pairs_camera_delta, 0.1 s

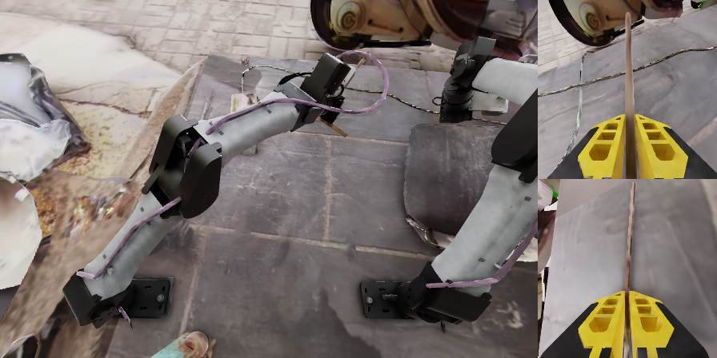R 553 -191 651, 61 15 78, -16 98 -7, 5. L 173 -220 617, 48 -35 81, 79 57 -22, 11. Camera 548, 0 -39 -92

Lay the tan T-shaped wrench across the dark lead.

R: position x=+0 y=+0 z=+0 grip=-5 | L: position x=-5 y=+17 z=+34 rotation rx=-3.0 ry=-1.2 rz=+0.9 grip=-11
